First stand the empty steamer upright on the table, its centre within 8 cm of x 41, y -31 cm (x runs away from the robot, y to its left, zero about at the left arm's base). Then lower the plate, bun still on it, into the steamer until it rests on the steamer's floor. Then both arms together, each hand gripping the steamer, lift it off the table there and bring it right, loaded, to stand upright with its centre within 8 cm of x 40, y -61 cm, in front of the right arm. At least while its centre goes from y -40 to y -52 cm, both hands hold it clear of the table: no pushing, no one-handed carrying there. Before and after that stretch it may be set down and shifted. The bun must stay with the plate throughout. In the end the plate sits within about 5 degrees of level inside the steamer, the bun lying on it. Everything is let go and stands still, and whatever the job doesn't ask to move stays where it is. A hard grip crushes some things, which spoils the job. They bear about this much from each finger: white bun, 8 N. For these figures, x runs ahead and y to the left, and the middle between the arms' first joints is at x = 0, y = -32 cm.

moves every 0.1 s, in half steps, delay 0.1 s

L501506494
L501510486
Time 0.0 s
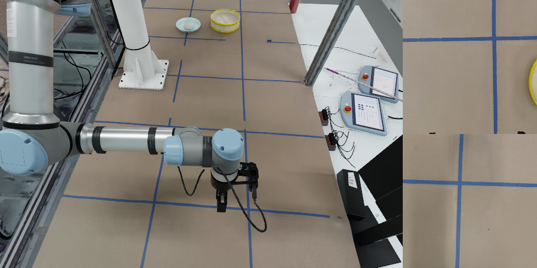C555 R516698324500600495497495400087 L535693747499600504492504400088

L502528466500500500493
L503542447498500500493
L503564417498498500483
L505582393496498498483
L506600369496498498477
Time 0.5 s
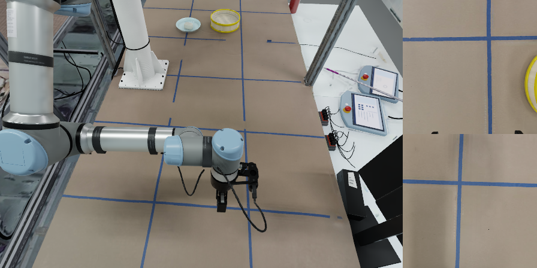C555 R516698324500600495497495400087 L536698741499600503492503400082

L507612354496498498480
L506616349496498500478
L504618351496498500481
L504604365496498500482
L505592379496498498485
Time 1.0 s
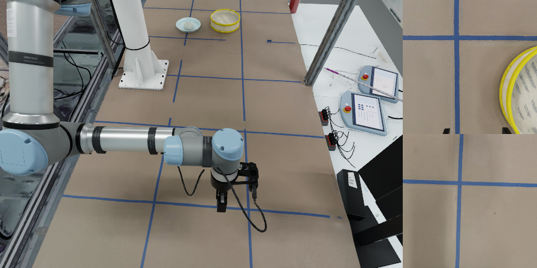C555 R516698324500600495497495400087 L537714720499600502493501400057

L504570407498498498489
L503554429498498498492
L501534456
L501520472
L501510486
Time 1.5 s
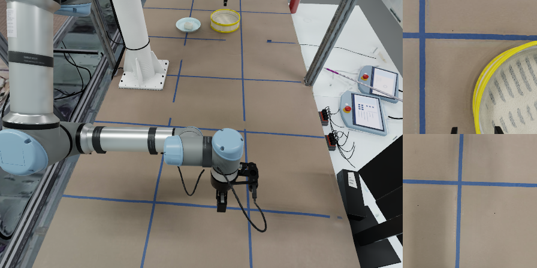C555 R516698324500600495497495400087 L537724707500600500494500400044

L501506492
L502502496
hold
hold
hold
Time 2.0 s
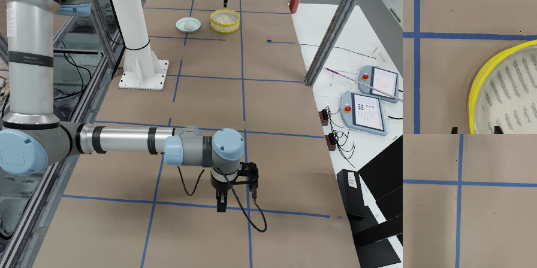C555 R516698324500600495497495400087 L537725705500600500494500400043

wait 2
L502510502
L504520504
L509544505
L511566505
L508568503500500500494
L506564501500500500494
L502550500500500500489
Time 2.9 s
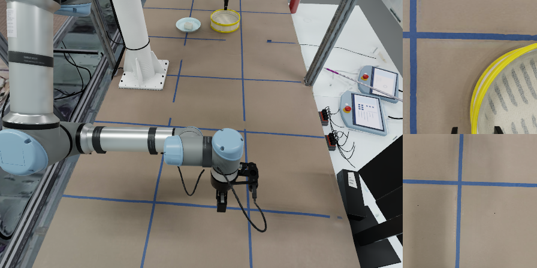C555 R516698324500600495497495400087 L538732706500600500494500400043

L500536500500500500489
L500522500500500500487
L500514500500500500489
L500506500500500500487
L500502500500500500488
